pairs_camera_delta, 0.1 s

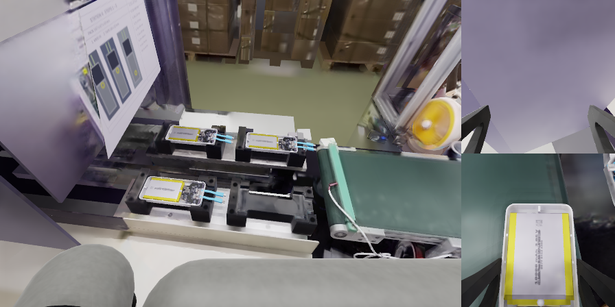R 786 165 504, 18 3 98, 96 19 -19, 67. L -406 45 191, -26 -44 86, -4 89 45, 89. Base. Camera 676, 1 -69 -72

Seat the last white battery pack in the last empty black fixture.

R: position x=-2 y=-2 z=-1 rotation rx=+0.1 ry=-0.1 rz=+0.1 grip=-12 | L: position x=+0 y=+0 z=+0 | base forward=+0 left=+0 turn_left=+0.0
